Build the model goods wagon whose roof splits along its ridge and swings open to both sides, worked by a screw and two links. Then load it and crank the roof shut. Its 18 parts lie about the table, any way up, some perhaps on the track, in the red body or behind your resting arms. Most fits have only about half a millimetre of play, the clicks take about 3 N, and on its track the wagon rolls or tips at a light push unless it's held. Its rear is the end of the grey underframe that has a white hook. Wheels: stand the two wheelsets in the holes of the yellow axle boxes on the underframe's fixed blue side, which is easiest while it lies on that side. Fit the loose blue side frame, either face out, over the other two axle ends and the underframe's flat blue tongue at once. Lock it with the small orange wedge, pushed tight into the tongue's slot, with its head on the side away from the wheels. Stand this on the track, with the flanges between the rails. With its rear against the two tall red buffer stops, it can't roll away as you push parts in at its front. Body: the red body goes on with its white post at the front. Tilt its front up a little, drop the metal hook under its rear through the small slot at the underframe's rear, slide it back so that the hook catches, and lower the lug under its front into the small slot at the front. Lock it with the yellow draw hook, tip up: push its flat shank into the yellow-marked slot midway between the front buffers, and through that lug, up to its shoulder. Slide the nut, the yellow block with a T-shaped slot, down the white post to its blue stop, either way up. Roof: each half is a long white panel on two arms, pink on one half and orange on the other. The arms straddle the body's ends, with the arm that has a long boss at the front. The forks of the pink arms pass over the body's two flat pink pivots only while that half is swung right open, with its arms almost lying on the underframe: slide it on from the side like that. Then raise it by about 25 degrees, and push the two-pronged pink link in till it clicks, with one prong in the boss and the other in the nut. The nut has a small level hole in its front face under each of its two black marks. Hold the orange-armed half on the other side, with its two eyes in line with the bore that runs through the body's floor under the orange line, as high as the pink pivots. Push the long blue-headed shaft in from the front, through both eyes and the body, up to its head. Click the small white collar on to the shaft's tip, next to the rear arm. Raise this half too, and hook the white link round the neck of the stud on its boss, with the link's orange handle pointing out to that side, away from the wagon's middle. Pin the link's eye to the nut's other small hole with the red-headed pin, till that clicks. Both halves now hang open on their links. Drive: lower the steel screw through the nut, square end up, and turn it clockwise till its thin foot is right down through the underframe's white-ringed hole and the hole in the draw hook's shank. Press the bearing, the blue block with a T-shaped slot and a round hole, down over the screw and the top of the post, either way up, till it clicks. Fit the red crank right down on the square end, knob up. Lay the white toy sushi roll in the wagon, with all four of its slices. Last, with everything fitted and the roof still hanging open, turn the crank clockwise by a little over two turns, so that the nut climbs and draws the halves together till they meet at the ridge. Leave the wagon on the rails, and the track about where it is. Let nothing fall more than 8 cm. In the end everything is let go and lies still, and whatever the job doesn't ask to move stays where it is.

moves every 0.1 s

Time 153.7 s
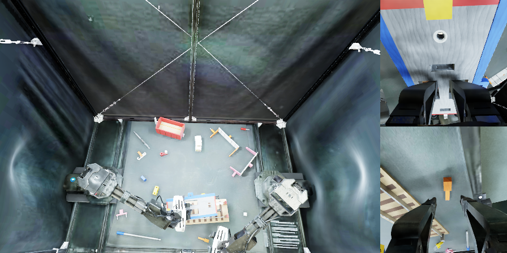C564 R535793234474596513467504406033 L507777272541584535511533406015

L517516496497504498490
L516515497497503498490
L516515497497502498490
L514511497498502498490
L513508497498502497490
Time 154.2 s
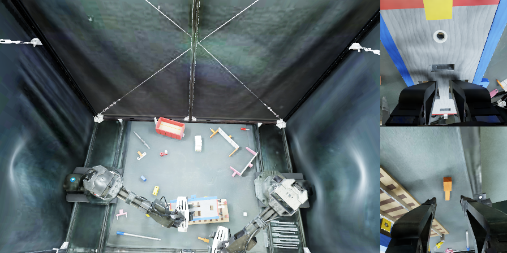C564 R535793234474596513467504406033 L510784271541586530507530405015

L513504497498502497490
L513503498498501497490
L512504499499501497490
L513503499499501497490
L513501498498501497490
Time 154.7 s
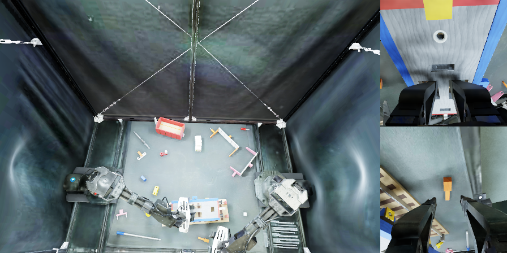C564 R535793234474596513467504406033 L512788270541587528506528404015

L511499498499501497490
L511495499499500496490
L511493499499500496490
L511493499499500496490
L511493499499500496490
L510494500500500496490
L510494499500500496490
L510494500500500497490
